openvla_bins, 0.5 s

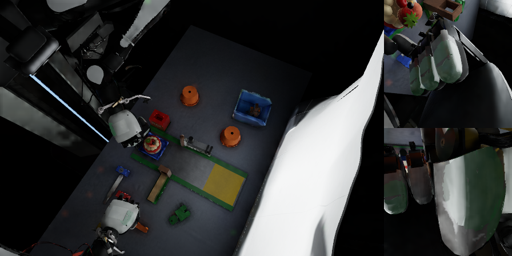R -242 306 775, -44 12 89, -44 84 -33, 22, tips 34 95 72, 35 49 77, 22 75 8, 38 73 -4, 53 71 -16. L -194 22 801, -9 40 91, 37 86 -34, 16, tips 28 -94 77, 26 -51 79, 19 -74 16, 35 -73 4, 52 -73 -8. Camera 850, 0 -37 -93

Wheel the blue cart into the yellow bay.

128 128 128 128 128 128 74 128 128 128 128 128 128 128 128 128 128 128 128 128 128 128 140 134 126 128 128 128 18 128 128 128 128 128 128 128 128 128 128 128 128 128 128 128
